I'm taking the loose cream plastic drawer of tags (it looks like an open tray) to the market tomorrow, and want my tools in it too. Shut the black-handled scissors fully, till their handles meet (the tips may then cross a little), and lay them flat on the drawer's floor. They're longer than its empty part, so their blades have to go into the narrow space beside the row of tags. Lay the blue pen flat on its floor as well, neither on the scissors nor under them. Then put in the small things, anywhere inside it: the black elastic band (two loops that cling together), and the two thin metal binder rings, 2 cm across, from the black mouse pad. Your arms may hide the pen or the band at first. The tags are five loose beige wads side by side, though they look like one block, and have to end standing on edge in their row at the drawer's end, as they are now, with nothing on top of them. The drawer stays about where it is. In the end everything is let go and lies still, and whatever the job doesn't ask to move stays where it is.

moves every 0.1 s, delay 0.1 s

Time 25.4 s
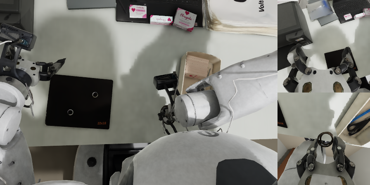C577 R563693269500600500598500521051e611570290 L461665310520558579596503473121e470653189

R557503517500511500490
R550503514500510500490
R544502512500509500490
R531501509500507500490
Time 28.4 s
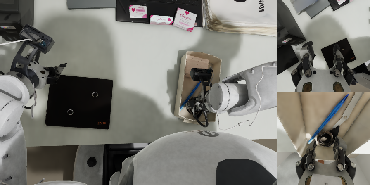C577 R593710277500600500600500502059e633579289 L469672305530573562588503453055e458649192

L522521488488518508487e451476516
L520522486488518510500
R500483500 L521522486488518510500
R500466500 L522521488489518510500e467480534
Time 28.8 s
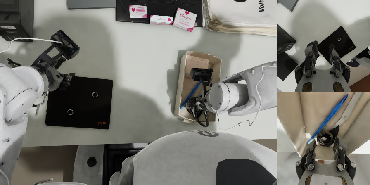C577 R593708277500600500600500502059e634575287 L479682299533587536571503429035e441642202

R505453504 L522521488490518512500e468478538
R510448506 L520521487490518513500
R531462513e535465462 L521520488492518513500
R549478519e539476460 L522520490493518513500e497498541
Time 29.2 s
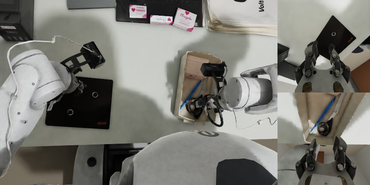C577 R597692278500600499600500504059e640563279 L486690294524595518553502415035e434637215

R560489519 L524521489493518512500e491488549
R562494521 L519522489494518514500
R563496521 L516528490496516514500
R564495521 L516532492497514512500e510498540
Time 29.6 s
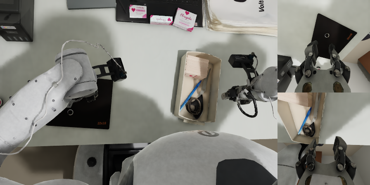C577 R623688286499600499600501504059e652555264 L496701289506600504527502404035e433635233

R564495521e517498478 L511531494497509507500e508499526
R563496520e517502481 L504528499499504503500
R553497517 L499516500
R545497515 L500505498
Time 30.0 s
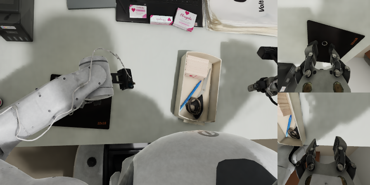C577 R647686293500600500600500503059e657553257 L499711287500600502519502402035e436635242

R531498510 Le495488511
R520499506 Le494485514
R509500503 L497500502
R503500501 L500500500
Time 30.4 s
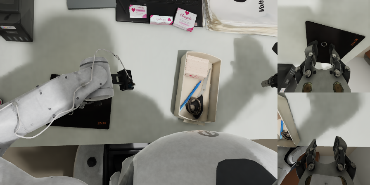C577 R655685296500600500600500503059e658554256 L499711287500600502519502402035e435633244

hold
hold
hold
hold
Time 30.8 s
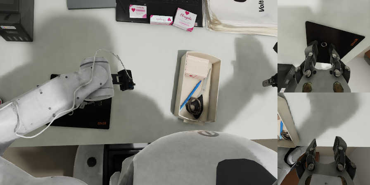C577 R656685296500600500600500502059e658554256 L499711287500600501519501402035e435632244

hold
hold
hold
L498505499
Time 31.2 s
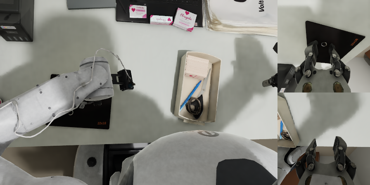C577 R656685296500600500600500502059e658554256 L499711287500600501519501402035e435632245

L497509498
L496509498
L498506499e498493507
L499503500e498493507
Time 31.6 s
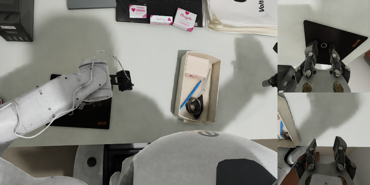C577 R656685296500600500600500502059e658554256 L498714287500600501520501402035e435632244

hold
hold
hold
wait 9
L499501500500500500475
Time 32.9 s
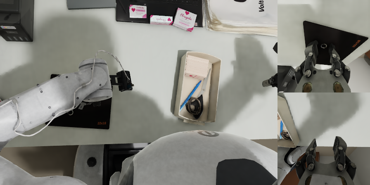C577 R656685296500600500600500502059e658554256 L498714287500600501519501402035e434630246

L499501500500500500476
L499501499500500501485
L499501499500500501493
L499501499500500500493
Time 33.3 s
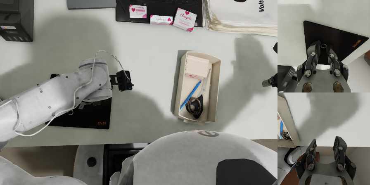C577 R656685296500600500600500502059e658554256 L498714287500600502519502402018e434630246

L500501499500500500493
hold
hold
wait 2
L508486500500501500484
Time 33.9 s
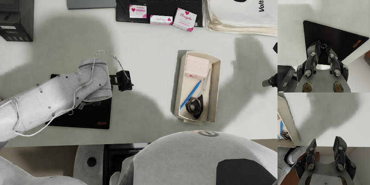C577 R656685296500600500600500502059e658554256 L498714287500600502519502402018e434630246

L516471501501502501490
L531460506503503499490
L539458508504504499490e513489534
L550466509504506499490e523480552
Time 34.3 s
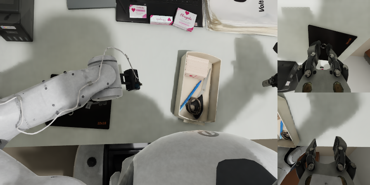C577 R656685296500600500600500502059e658554256 L505704287499600502518502402017e438630252

L556474511505508500490
L561482512506509500490
L563487511506508500490
L564490510505508501490e558485542
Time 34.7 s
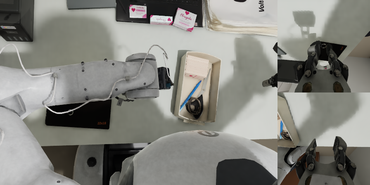C577 R656685296500600500600500502059e658554256 L531694291500600509508509401017e455624273

L564491510505508501490e561486535
L564493511506508500490
L565496509505507500490
L565500508504507500490
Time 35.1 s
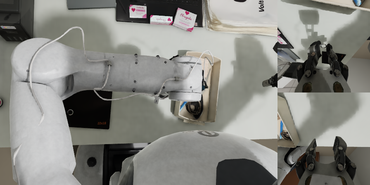C577 R656685296500600500600500502059e658554256 L554692294500599515498515401017e476621283

L565502508505507499490e563488506
L560504508505507499490e558485502
L553503509505506500490
L539503505503504500490
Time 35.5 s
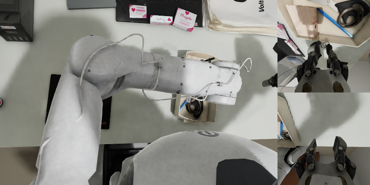C577 R656685296500600500600500502059e658554256 L579694297503598522489522403017e499618285

L529502503502503500490
L514502501e516490499
L506500499e507490502
L500498502
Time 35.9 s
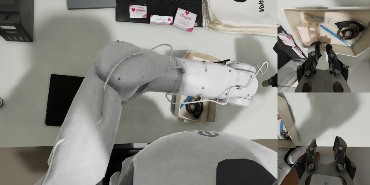C577 R656685296500600500600500502059e658554256 L589695299503597524486524404017e510616283

L502498499
L502498498
L502499498
L502499498
L501499498
hold
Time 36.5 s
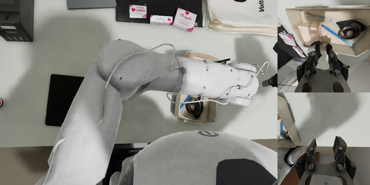C577 R656685296500600500600500502059e658554256 L589695299504597524485524404017e511615283

hold
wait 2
L498507501
L496515502
L496525502
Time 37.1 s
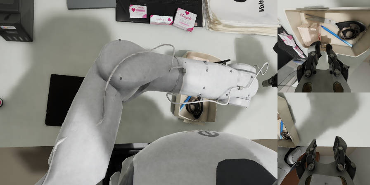C577 R656685296500600500600500502059e658554256 L589697299504597524485524404017e511616283

L497531501
L498530499
L499526498e506508494
L499520499
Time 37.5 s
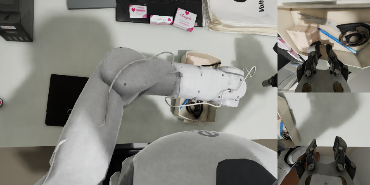C577 R656685296500600500600500502059e658554256 L588707299504597524486524404017e512620281

L499515499
L499508499
L500503499
hold
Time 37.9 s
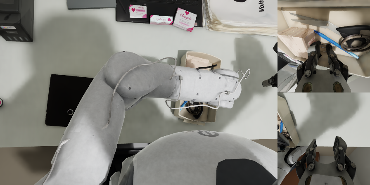C577 R656685296500600500600500502059e658554256 L588711299504597524486524404017e513621280

hold
L500501500500501500514
L500501500500501500508
L500501500500500500505
hold
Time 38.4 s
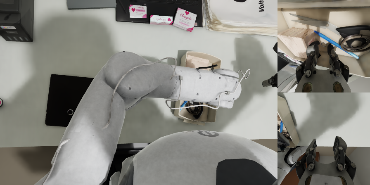C577 R656685296500600500600500502059e658554256 L588711299504597524485524404025e513621280

hold
hold
L500482500
L500463500
L496449500
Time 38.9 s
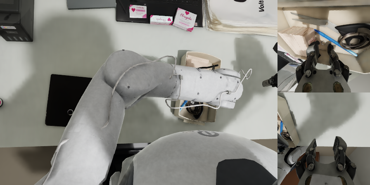C577 R656685296500600500600500502059e658554256 L588707298503597524485524404025e511619281

L490444499
L467462493498499500500
L447481488497498500500
L435496485496497500500e441483512
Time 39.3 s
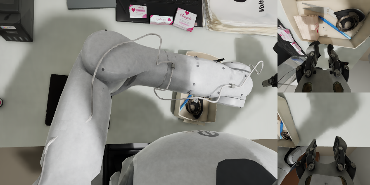C577 R656685296500600500600500502059e658554256 L578690296503598522486522403025e500612287

L435499482496497500500e442480507
L432502484497498501500
L433504482496498501500
L432507482496497501500
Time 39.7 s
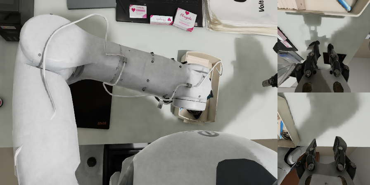C577 R656685296500600500600500502059e658554256 L548691289502599516490516402025e473606287

L433509482496497500500e441485483
L432511481496496500500e441484477
L431511482497496501500
L431512481496497501500
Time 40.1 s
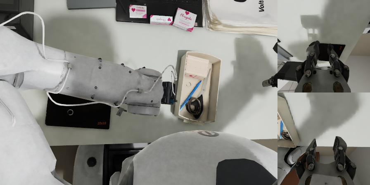C577 R656685296500600500600500502059e658554256 L524695283501599512495512401025e451602280

L432512480495497501500
L432512481495496501500
L432512481496496500500e452493436
L437515482496496500500e461497437
